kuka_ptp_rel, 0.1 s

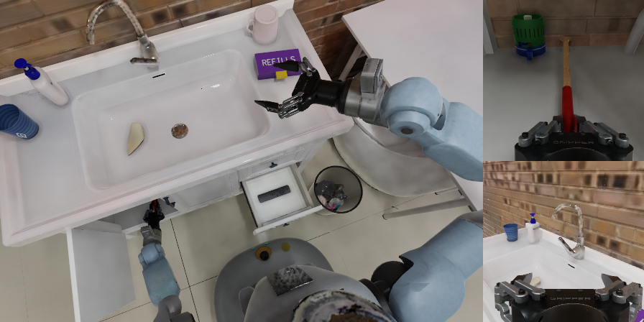R joints 53 17 -51 117 111 -42 6, 515 -96 806, 66 66 -34, 71 -71 0, 103. L joints 51 -69 -29 -41 -14 -11 20, 543 396 23, 85 -10 -52, -12 -99 0, 18. Camera 201 73 1339, 28 -10 -95, -34 -94 0

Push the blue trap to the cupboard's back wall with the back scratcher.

R: GRIP(103.6)
L: PTP_REL {A1 0.02, A2 0.04, A3 0.05, A4 -0.03, A5 0.05, A6 0.20, A7 0.01}
L: GRIP(36.3)
